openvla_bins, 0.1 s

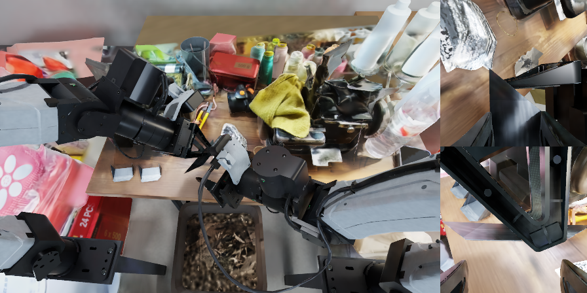R -20 47 484, -76 -22 62, 55 -73 41, 71. L -35 7 459, 74 32 59, 61 4 -79, 37. Camera 515, -4 -52 -86

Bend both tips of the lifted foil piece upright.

128 128 129 128 128 128 186 129 127 127 128 130 128 85
